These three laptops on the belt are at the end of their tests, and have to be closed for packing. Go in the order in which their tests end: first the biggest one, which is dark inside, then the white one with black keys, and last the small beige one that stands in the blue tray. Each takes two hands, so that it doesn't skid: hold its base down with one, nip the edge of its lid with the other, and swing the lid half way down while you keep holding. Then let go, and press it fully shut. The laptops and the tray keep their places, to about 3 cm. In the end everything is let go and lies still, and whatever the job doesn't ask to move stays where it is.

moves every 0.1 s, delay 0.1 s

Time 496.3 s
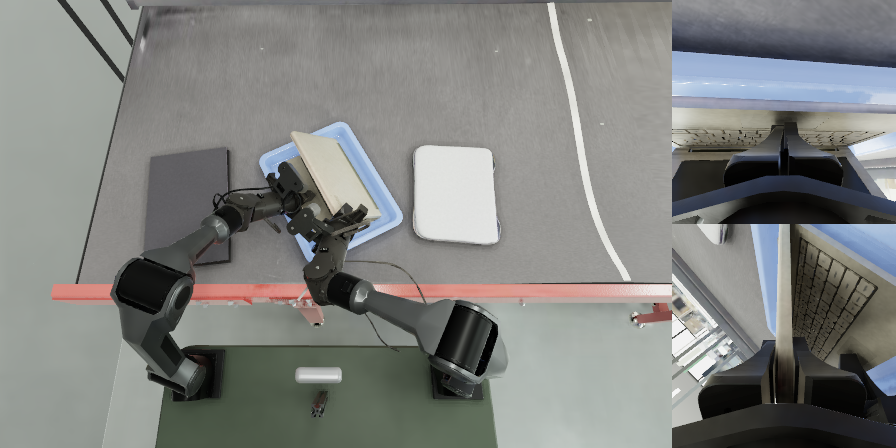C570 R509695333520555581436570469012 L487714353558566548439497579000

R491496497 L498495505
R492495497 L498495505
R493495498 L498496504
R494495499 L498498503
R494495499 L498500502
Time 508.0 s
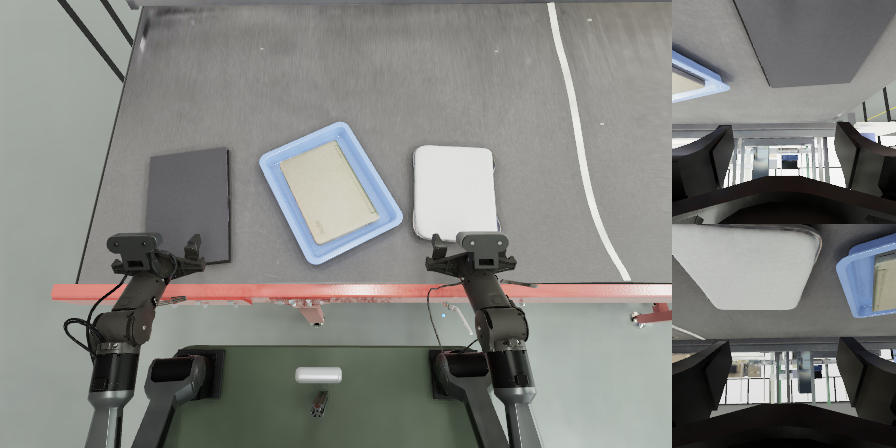C570 R566683314498561580400496500085 L421677311495559580400499495085

hold
hold
hold
hold
hold
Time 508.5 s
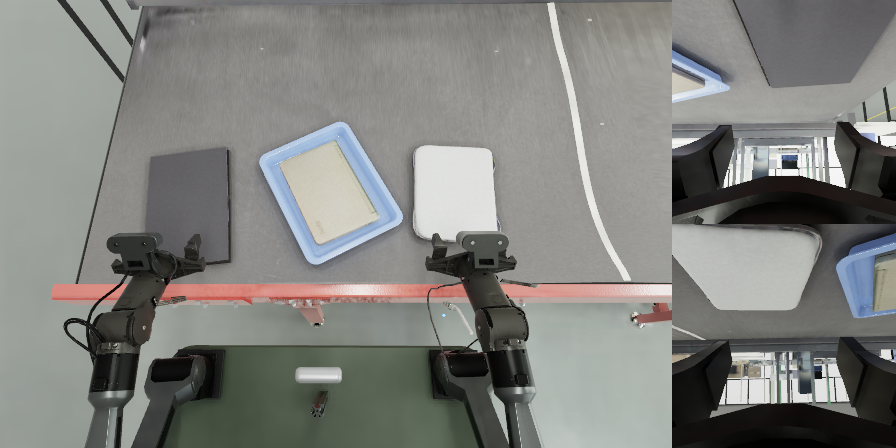C570 R566683314498561580400496500085 L421677311495559580400499495085

hold
hold
hold
hold
hold
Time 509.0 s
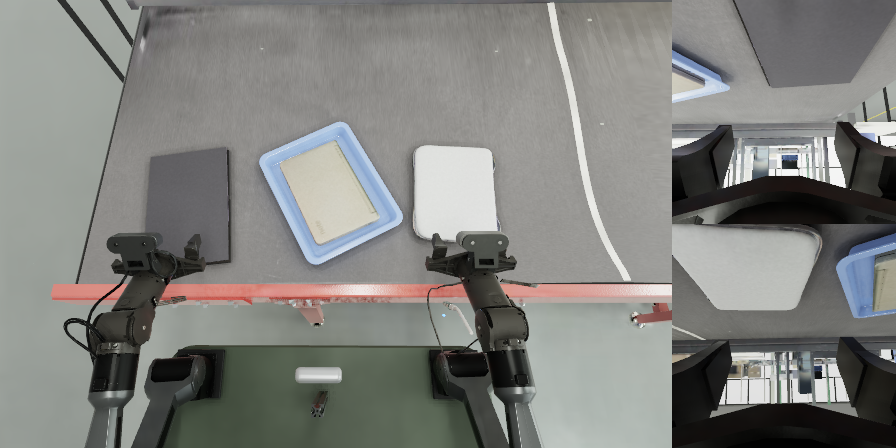C570 R566683314498561580400496500085 L421677311495559580400499495085

hold
hold
hold
hold
hold
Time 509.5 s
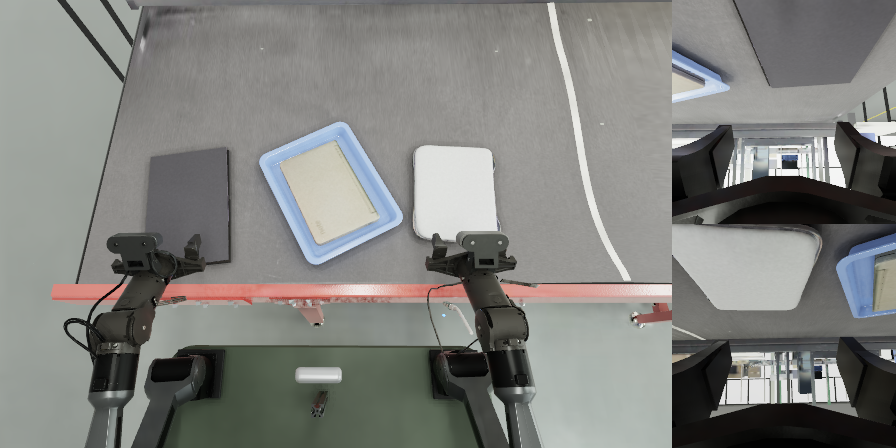C570 R566683314498561580400496500085 L421677311495559580400499495085

done
